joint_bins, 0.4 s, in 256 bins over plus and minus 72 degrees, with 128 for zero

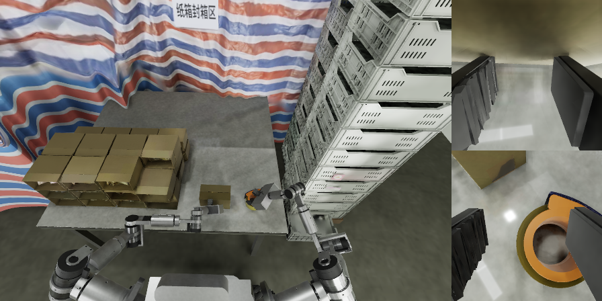R joints 129 -69 -90 -85 54 88 -26, 484 -213 120, 31 47 -83, 83 -55 0, 57. L joints 30 97 -23 -72 -25 72 -96, 450 -5 44, 45 -24 -86, -1 -96 26, 40. Camera -76 -65 1245, 62 1 -78, 3 -100 1

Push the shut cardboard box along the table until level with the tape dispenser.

123 128 128 133 129 121 121 204 122 126 130 139 119 119 133 139
